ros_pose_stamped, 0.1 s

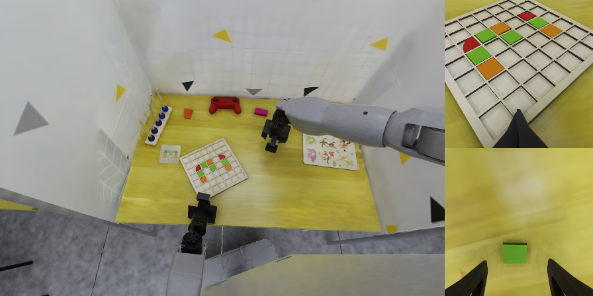R 546 -306 34, 0 -1 -100, 61 79 -1, 56. L 391 37 23, 75 -43 -51, -50 -87 -1, 0. Base. Head -17 64. Camera 178 37 886, 42 -13 -90, -31 -95 -1
right_pose: {position: {x: 0.5459, y: -0.3063, z: 0.0341}, orientation: {x: 0.325, y: 0.946, z: -0.004, w: 0.003}}
right_gripper: {position: 0.0560}
left_pose: {position: {x: 0.3906, y: 0.0371, z: 0.0226}, orientation: {x: 0.840, y: -0.226, z: 0.478, w: 0.125}}
left_gripper: {position: 0.0000}
base: {forward: 0.0000, left: 0.0000, turn_left: 0.000}
head: {pan: -0.305, tilt: 1.124}

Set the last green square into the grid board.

right_pose: {position: {x: 0.5486, y: -0.3091, z: 0.0303}, orientation: {x: 0.326, y: 0.945, z: -0.004, w: 0.003}}
right_gripper: {position: 0.0575}
left_pose: {position: {x: 0.3876, y: 0.0378, z: 0.0211}, orientation: {x: 0.846, y: -0.228, z: 0.466, w: 0.122}}
head: {pan: -0.305, tilt: 1.126}
